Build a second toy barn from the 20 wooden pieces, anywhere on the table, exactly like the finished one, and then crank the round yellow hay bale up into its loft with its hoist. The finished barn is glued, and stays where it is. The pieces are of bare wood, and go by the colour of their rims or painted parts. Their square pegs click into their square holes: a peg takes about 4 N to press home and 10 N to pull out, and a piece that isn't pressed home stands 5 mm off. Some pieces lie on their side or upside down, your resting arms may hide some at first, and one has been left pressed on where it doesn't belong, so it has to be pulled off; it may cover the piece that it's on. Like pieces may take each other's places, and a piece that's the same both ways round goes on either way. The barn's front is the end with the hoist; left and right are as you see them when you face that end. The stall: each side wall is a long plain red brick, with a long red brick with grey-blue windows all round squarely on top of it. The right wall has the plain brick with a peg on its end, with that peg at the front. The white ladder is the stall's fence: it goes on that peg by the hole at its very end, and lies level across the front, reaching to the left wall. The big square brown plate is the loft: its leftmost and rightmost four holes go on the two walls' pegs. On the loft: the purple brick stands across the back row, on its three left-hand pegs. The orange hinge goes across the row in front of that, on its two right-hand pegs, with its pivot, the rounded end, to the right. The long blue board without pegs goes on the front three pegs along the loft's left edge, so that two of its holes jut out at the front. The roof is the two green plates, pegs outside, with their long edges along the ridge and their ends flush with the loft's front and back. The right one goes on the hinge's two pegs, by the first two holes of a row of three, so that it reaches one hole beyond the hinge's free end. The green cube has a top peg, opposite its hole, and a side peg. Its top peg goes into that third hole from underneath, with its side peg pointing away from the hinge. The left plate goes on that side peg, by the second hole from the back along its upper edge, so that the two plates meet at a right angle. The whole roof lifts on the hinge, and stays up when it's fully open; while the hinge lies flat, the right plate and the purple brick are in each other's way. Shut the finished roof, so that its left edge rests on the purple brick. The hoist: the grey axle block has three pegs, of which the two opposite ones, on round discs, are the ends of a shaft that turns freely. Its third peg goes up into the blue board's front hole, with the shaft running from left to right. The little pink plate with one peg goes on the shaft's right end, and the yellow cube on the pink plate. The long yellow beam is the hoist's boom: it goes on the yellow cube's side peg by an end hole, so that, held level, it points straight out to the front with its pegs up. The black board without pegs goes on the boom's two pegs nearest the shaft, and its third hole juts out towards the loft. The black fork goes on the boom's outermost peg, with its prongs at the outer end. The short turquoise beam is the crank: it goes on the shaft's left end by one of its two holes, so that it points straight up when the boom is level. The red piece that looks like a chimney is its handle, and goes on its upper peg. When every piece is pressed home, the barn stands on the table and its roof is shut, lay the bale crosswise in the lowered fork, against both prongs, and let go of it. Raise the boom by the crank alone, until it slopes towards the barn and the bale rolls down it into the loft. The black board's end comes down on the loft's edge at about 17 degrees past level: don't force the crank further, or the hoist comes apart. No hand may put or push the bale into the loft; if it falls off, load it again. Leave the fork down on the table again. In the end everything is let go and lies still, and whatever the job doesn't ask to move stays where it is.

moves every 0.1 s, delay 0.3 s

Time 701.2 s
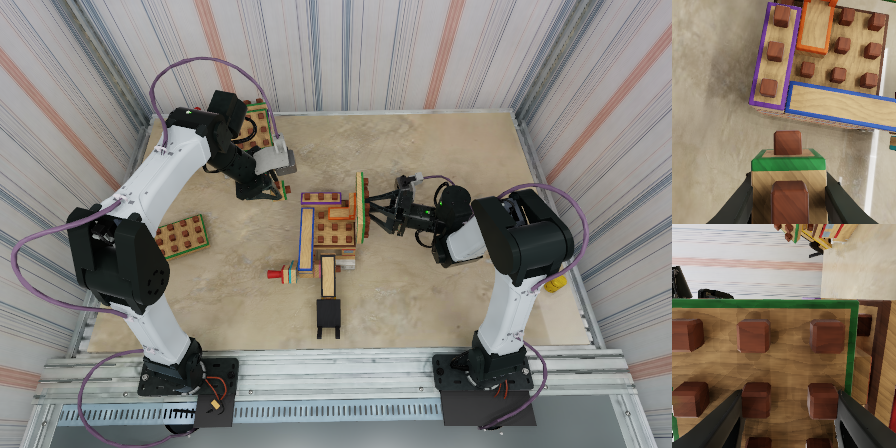C559 R517676366403502524503600504045 L475665368552586505515498401031

R500506500497502499490 L536498501502504504490
R500506500497502499490 L531499500502503504490
R500506500497502499490 L521499503502501504490
R500506500497502499490 L516498505502500504490
